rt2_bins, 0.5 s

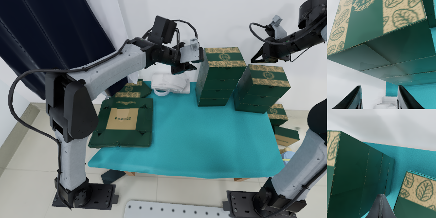R 467 -308 241, 42 41 -81, 22 -91 -35, 0. L 457 -78 227, 36 -77 -53, -86 -5 -51, 36. Camera -22 6 623, 55 5 -83, 5 -100 -3

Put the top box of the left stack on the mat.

0 129 128 128 129 128 128 255 128 128 129 128 128 128 162
